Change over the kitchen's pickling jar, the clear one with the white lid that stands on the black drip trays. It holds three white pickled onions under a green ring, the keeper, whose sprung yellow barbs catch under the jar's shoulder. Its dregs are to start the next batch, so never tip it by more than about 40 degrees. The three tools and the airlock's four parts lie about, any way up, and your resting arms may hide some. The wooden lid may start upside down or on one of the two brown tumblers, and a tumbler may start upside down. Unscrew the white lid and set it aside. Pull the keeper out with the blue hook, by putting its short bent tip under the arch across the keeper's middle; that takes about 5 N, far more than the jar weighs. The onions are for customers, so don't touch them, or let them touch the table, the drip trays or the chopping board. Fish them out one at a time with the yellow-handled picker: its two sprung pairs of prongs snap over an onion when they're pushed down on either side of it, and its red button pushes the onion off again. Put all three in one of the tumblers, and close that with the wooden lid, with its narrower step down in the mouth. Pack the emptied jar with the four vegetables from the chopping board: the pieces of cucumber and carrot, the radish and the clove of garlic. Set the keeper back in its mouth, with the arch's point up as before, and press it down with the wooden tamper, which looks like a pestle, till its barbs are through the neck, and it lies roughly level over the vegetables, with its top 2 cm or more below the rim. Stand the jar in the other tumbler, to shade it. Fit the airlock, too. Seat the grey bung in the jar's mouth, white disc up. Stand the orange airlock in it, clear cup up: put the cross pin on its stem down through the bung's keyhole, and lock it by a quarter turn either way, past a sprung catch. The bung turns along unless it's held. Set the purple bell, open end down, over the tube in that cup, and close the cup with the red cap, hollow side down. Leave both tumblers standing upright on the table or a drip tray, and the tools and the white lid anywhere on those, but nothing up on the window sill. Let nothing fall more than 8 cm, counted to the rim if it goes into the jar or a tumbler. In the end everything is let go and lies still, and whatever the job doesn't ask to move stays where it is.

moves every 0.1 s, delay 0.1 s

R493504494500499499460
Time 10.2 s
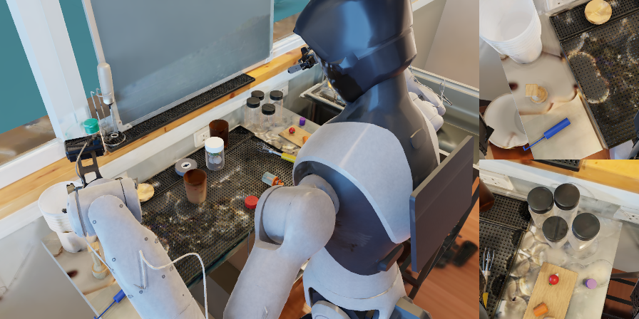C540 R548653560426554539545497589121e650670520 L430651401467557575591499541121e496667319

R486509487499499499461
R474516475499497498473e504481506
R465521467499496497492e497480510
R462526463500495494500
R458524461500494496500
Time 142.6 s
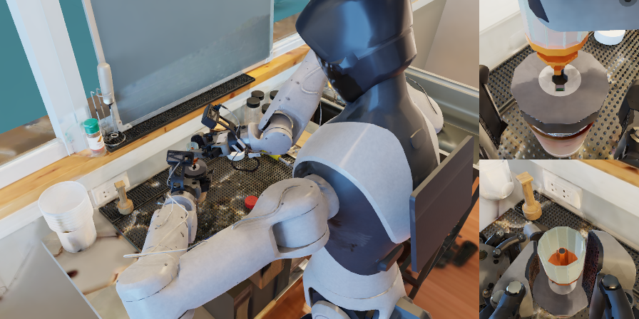C540 R469672467404527508508498600036e573604505 L469693469509513599600497492092e471645336

L499501500500499501460
L500501499500500500460
L500501499500500500460
L499501500500500500460
R500504500498500500490
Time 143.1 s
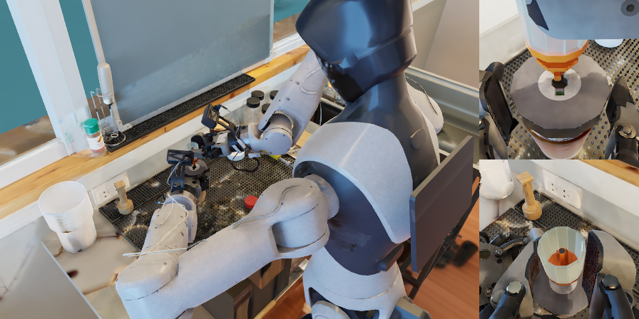C540 R469672467404527508507498600036e572604504 L469693469509512599600497492078e471646337

R500508500496500500490
R501511500497500500490
R500509501
R500509501
R500509500
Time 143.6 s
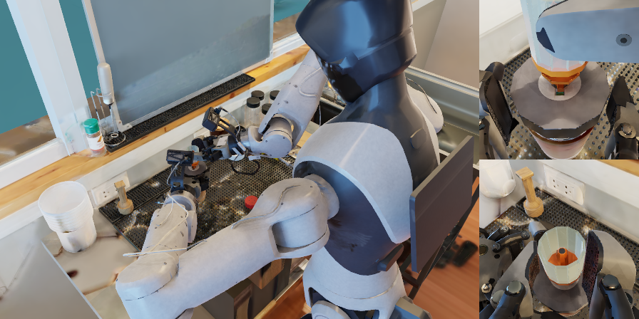C540 R469675467404526507508501600036e571606505 L469693469508512599600497492078e471646337

R500510499
R500510499
R500506499
R500503500
hold
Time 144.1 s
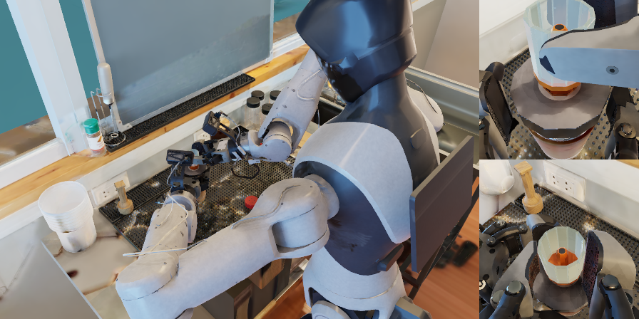C540 R469678467404526507507501600036e570608505 L469693469508512599600497492078e471646337

hold
R500501499500491499490 L501500499500505500490
R500501498500482499490 L501500499500510500490
R502501501500477499490 L501500500499512500490
R502501502500475500490 L501500501500512501490
R502501502500474500490e514505516 L501500501500512501490
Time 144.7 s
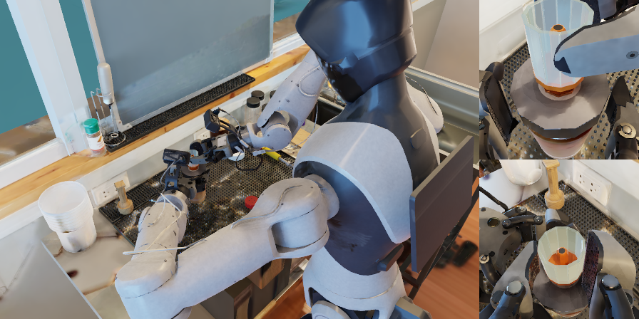C540 R469678466407526476476502597036e575606508 L470693469524513596597497476078e469646339

R501501502501474500490e510511516 L501500501500512500490
R500501503500475500490 L500500501500512500490
R500501503500475499490 L499500501500512501490
R499501503500474499490 L499500501500511501490
R499501503500474500490e487529508 L498500501500511501490
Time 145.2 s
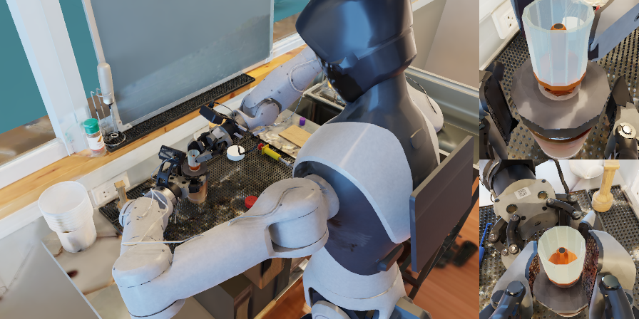C540 R471678465430527434432502574036e576611513 L471693469545513588589497455078e466648346

R498502503500480501490e487529507 L498500501500511501490
R497501503500485501490 L497500501500510501490
R497501502500493500490 L498500501500506501490
R496501502 L498500501
R499501501500500500516 L500500500500500500520
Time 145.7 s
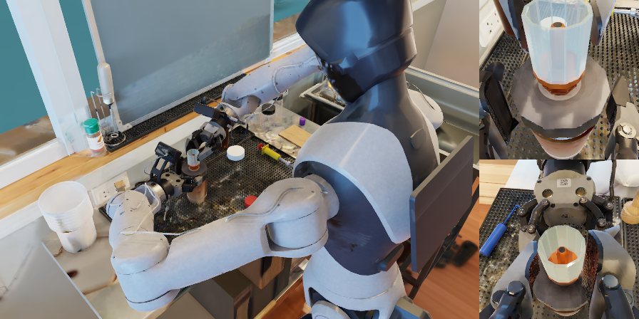C540 R470678466446527420417502556036e571620514 L471693470556513581582497443078e464649351

R499501501500500500516 L500500500500500500520
R500501500501500500514 L500500500500500500517
hold
hold
hold
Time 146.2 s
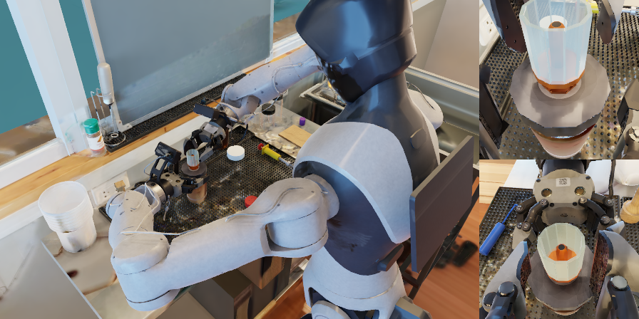C540 R470679466446527420417502556050e572620515 L471693469556513581582497443096e465649350

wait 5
R505497508 L496496491500496500500
R511494517 L492492483500491500500
R524495533500503499495 L486490468499486501469
R534499544501507498495 L483489458498484501469
R542507550502511496500e555495528 L482498450492492504479
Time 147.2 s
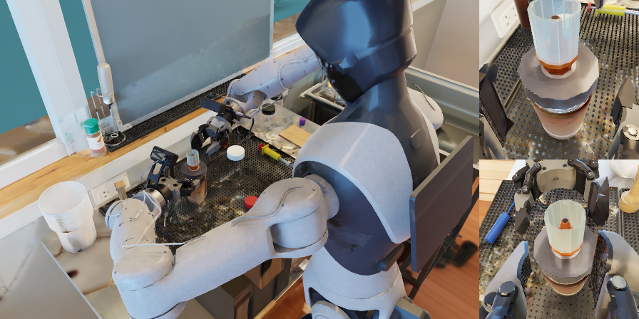C540 R478678476444529422419503559047e581618519 L465689458541514590591498459070e470644339

R546511550503512495500e561498527 L485507449487500507500
R548512549502513495500 L496511462485503509500
R547512550503514495500 L510513475485503509500
R548514550503513494500 L531515491485503508500
R547513549503513495500e562509508 L541516502485503508500
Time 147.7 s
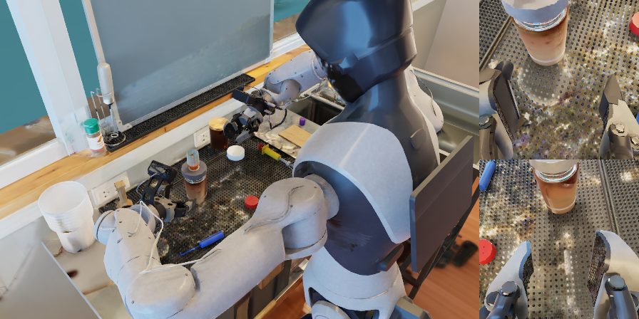C540 R499685498434539436432505574046e605615527 L466696441540541582590498457066e478639327

R547514549504514495500e564515506 L554517512486504507500
R547512549503514496500 L558517518487503507500
R547512549503513495500 L564517521487504507500
R547514549503514495500 L564517522487504507500
R547514548503514495500e555526490 L557514519489504505500
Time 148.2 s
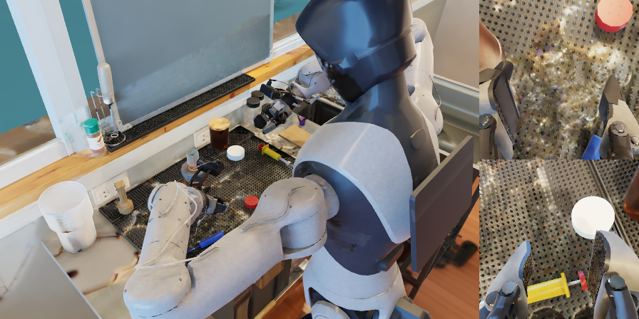C540 R524694524426552457453506588046e634622528 L493707450533568565590499456066e474641332

R547513548503513495500e554534488 L550512515491504504500e479524537
R545511548502514497500 L533509511494502503500e486523528
R545512550503514497500 L525505508496502501500
R546514549503514496500 L510503503
R546513549503514496500 L505500502
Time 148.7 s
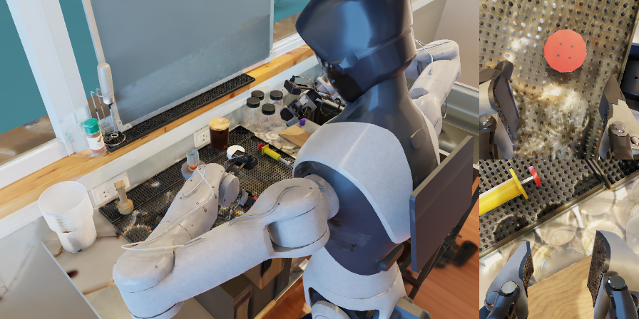C540 R546701545425561476472504596046e654635522 L508711455532576557588498453066e467648345

R543511547503513497500e527579475
R535507545503513500500e514558480
R533508539503512499500
R530511530502509498500
R521508520501506498500
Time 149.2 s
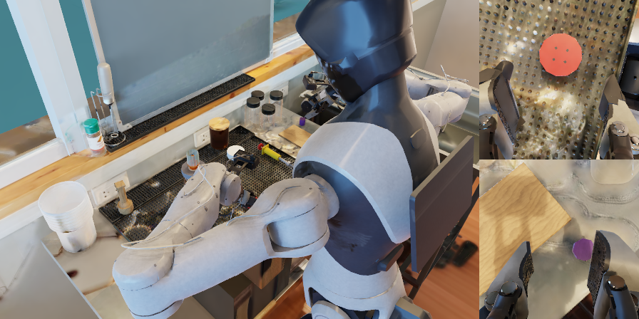C540 R566707567427568495492499600046e664659513 L509711455532576556588498453066e466649346

R514505514500504499500e502497499
R506502506e502495500
R503502502
hold
hold
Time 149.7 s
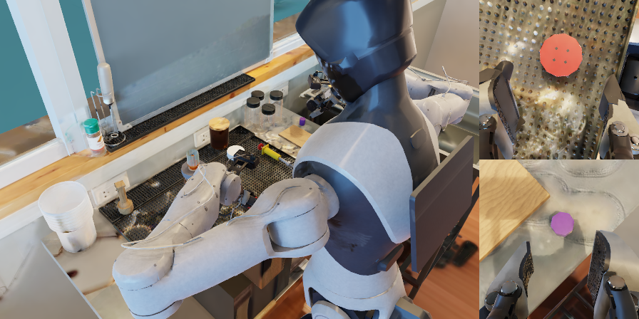C540 R570709571428569498497499600046e665658513 L509711455532576556588498453066e466649346

hold
R492508500
R484517500
R485521499
R489520500
R498514501501499495460
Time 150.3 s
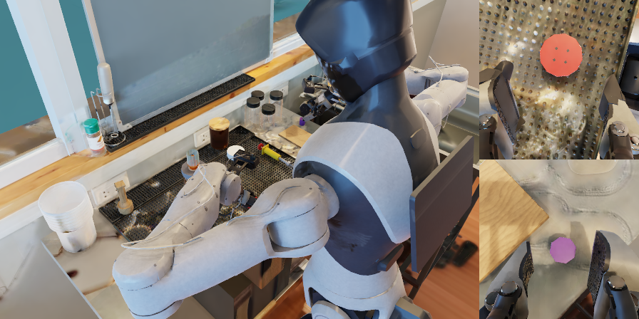C540 R563714572425566500498498600046e661647518 L509711455532576556588498453066e466649346

R502511498500499495460
R501503499500500499466
R501500500500500500479
R501500500500500500479
R501501500500500500479
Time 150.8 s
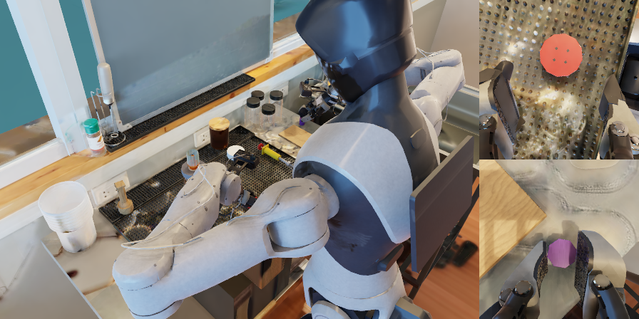C540 R563716571428569499497498600022e658639520 L509711455532576556588498453066e466649346

R501491500
R500480500
R489465492
R480458483500499502490
R465460468501496503490e499484499
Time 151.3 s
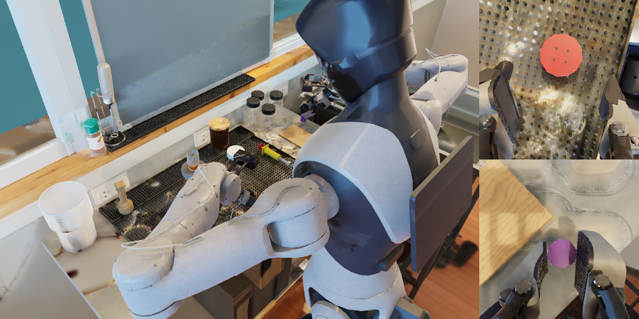C540 R562709569429570498497499600022e660640519 L509711455532576556588498453066e466649346

R459470458502495500490
R455478449500494500490
R455479447500493500490
R456481448500493499490
R456481448500493499490
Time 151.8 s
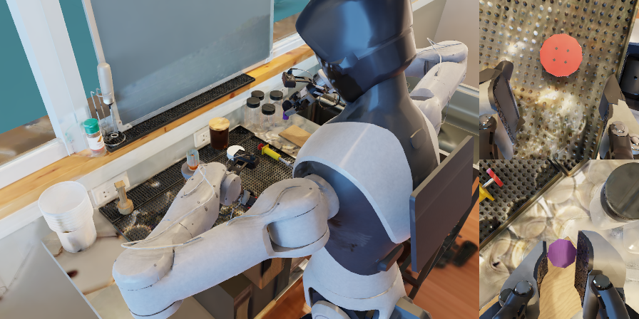C540 R542695548428569494490499600022e655630521 L509711455532576556588498453066e466649346

R456481448501494499490e468474511
R456481448501494499490e466478510
R455480447500493500490
R455481448500493499490
R455481448501493499490
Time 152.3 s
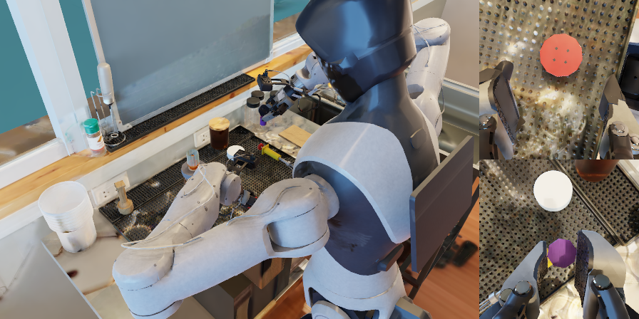C540 R518683521429569487482499598022e636615525 L509711455532576556588498453066e466649346

R455480447501493500490e453483503
R455480448501494500490e453489502
R455480448500494500490
R455480448501494500490
R455480449501494500490
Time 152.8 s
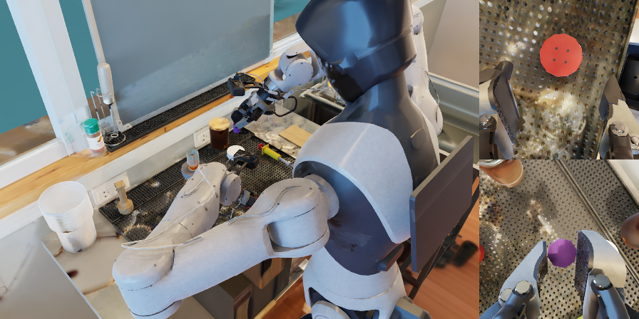C540 R498674499430569482474499597022e615607524 L509711455532576556588498453066e466649346

R454479448501494500490e448497490
R454479448501494500490e447502489
R457480449499494500490
R460482453500495500490
R469493465501496500490
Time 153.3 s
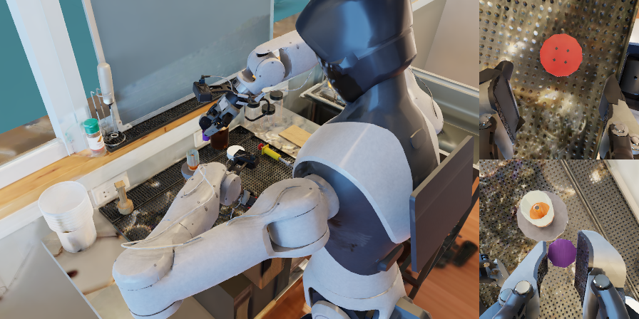C540 R477664475432569476466499594022e592604518 L509711455532576556588498453066e466649346

R478503474500497500490e473508491
R490512487e485511499
R497513495
R500508499
R500504500
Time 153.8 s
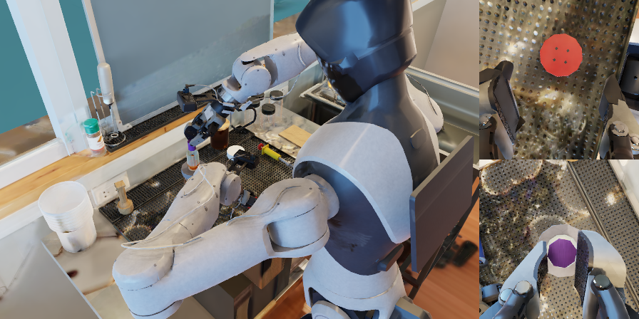C540 R469666466433569474463499593022e581606514 L509711455532576556588498453066e466649346

hold
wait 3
R500504501
R500508501
R500510500
R500510500
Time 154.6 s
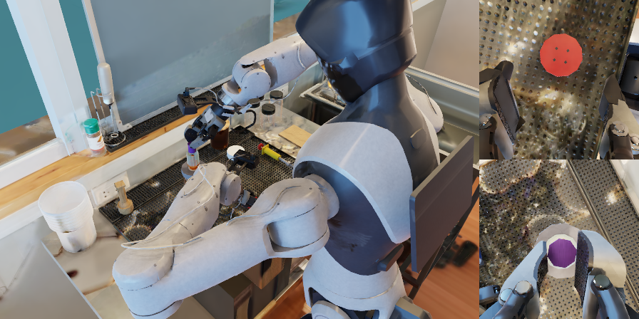C540 R469669466432569474463499593022e581607514 L509711455532576556588498453066e466649346

R500510499
R501510499
R501506499500500500514
R501502500500500500514
R500500500500500500512
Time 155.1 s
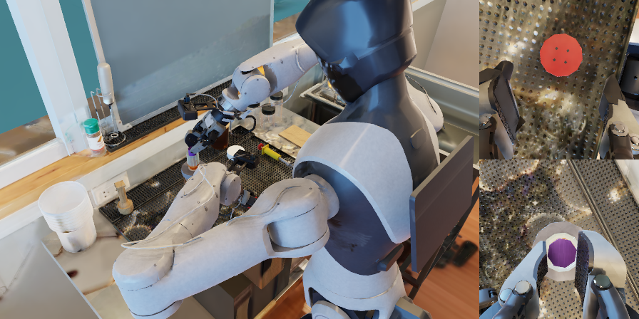C540 R469672466432569474463499593032e580609514 L509711455532576556588498453066e466649346

hold
hold
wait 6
L503509506500499500500
L507518513500497500500
L511521514
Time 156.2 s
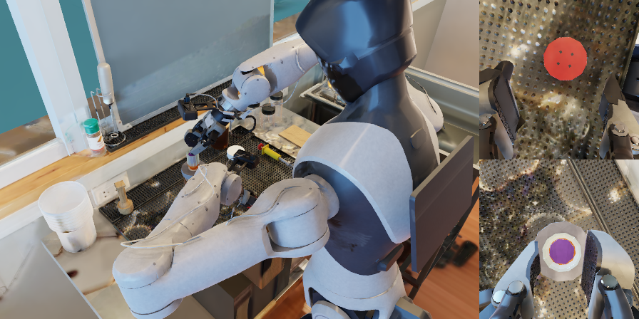C540 R469672466432569474463499593034e580609514 L509713457530576557589499454066e466650348

L511519512500499499500
L506511507500499499460
L504505501499500499460
L501501499500500500460
L500501499500500500461
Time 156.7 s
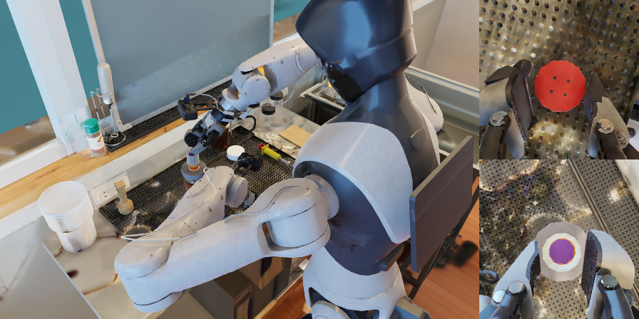C540 R469672466432569474463499593034e580609514 L512718461530576558590498456041e464655354

L500501499500500500461
L501501499499500500461
hold
hold
hold
